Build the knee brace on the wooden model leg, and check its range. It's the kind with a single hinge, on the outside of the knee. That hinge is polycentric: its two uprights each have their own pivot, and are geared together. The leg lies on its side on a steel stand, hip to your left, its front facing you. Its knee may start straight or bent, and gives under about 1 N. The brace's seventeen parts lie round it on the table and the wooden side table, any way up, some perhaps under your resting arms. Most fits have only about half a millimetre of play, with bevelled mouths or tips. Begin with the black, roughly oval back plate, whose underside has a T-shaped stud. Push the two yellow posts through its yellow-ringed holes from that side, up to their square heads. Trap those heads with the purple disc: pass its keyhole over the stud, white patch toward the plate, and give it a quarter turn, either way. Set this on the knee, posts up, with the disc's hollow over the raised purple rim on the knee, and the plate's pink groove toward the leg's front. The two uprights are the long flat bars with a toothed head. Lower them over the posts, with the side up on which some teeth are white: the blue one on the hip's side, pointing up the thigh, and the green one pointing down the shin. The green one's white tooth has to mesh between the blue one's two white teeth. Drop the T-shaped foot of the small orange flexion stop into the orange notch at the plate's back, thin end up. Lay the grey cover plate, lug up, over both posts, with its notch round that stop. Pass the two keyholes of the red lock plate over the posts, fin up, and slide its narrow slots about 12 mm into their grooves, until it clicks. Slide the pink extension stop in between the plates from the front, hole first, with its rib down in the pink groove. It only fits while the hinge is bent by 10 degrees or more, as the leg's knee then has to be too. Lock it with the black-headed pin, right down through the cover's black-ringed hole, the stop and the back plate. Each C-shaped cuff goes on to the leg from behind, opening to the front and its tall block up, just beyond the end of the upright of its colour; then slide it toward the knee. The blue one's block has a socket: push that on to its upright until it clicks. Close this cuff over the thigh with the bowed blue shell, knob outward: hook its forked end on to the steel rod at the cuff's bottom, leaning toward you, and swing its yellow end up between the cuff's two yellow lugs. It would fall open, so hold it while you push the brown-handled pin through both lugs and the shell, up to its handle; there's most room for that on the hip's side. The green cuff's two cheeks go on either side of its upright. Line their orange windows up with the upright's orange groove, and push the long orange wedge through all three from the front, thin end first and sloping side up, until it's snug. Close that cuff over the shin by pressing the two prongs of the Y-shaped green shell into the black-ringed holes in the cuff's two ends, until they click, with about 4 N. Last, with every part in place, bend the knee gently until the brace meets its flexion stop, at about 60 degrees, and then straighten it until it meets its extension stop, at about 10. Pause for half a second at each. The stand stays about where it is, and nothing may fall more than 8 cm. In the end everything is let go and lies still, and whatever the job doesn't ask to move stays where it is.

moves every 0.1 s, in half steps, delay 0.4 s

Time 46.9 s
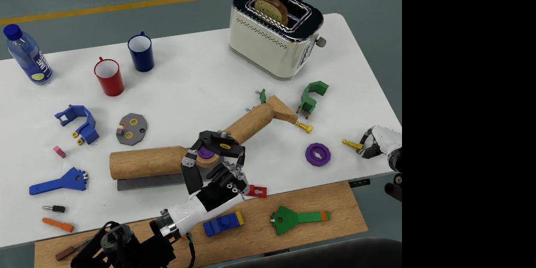C563 R608716355441574532547499588015e617646260 L507647323506468595594533505079e422672239

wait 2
R497468493502496498490
R494434489505490497490
R480426490510478490490
R459438488513470486490
R445444488514468488490
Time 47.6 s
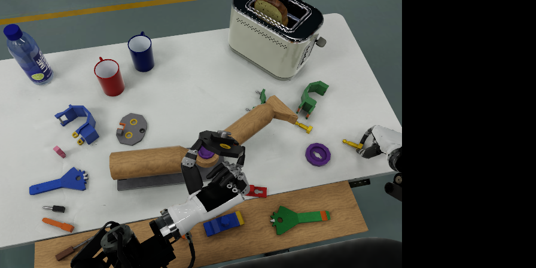C563 R606714354441574531545499589015e618645259 L507647323506468595594533505079e422672239

R443446487516468489490
R441448487516466489490
R441448487514466488490
R443446489514466488490
R441446489516466491490
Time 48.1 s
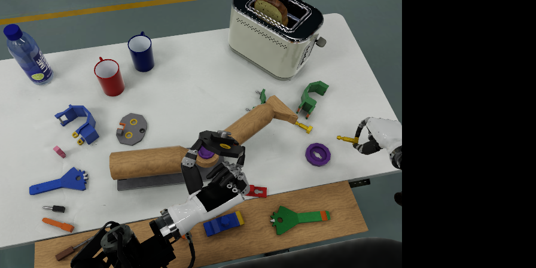C563 R595698351441576525521484597015e624636255 L507647323506468595594533505079e422672239

R441446489516468491490
R439446486514468488490
R439444488516466489490
R439444490516466491490
R439444490516466491490
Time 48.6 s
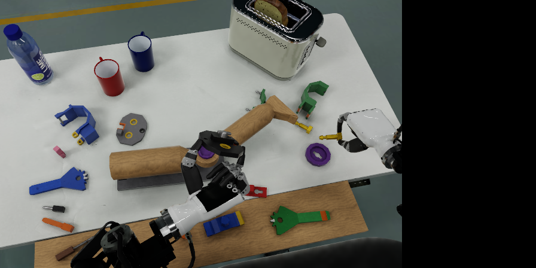C563 R579685348442580517488471595015e626629254 L507647323506468595594533505079e422672239

R439442490516466489490
R439442490516466489490
R437442490516466491490
R437442490516466491490
R437442490516466489490
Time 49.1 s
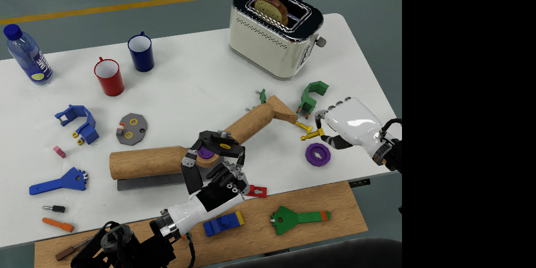C563 R563672344446583510457462582015e627625256 L507647323506468595594533505079e422672239

R436440492518466491490
R434438492518466491490
R435440490518466491490
R434436492518466493490
R434438492516466491490
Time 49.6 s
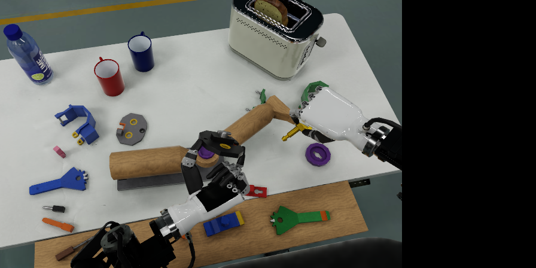C563 R547659341452588505430459558015e625623261 L507647323506468595594533505079e422672239

R434436492518466491490
R432432491520466494490
R432436491518466493490
R431436489518464491490
R431434487518464491490e459458555
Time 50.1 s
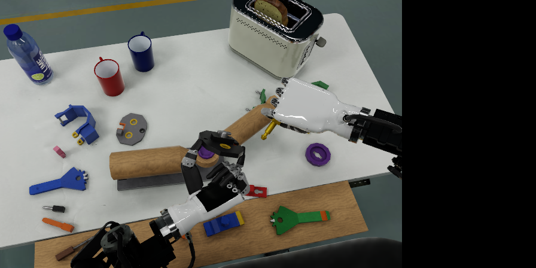C563 R531646338460592503412461529015e620623272 L507647323506468595594533505079e422672239

R450456486513478496490e478458532
R473468491512490500490
R484494487504494499490
R488498490502494500490
R490498490502496500490e502472498
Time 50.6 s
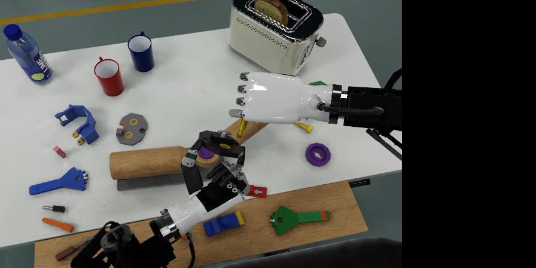C563 R516634335467594504406467499015e613619283 L507647323506468595594533505079e422672239

R490500490504496499490e505466497
R493482497508496500490
R491492494
R493496495
R496498497e502484498
